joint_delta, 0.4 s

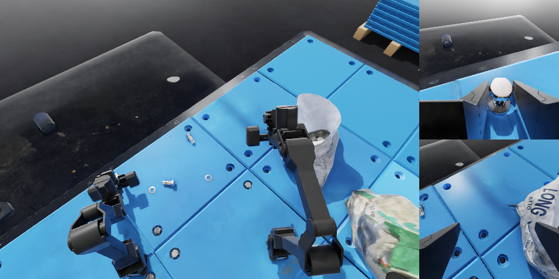R joints -1 71 72 -45 0 0, 350 -253 260, 73 -1 -68, -2 -100 0, 86. L joints 18 93 17 45 1 0, 340 361 26, 82 26 -51, 30 -95 0, 23. Camera -101 -13 944, 54 -4 -84, -10 -99 -2

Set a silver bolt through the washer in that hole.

L498526496528498500477
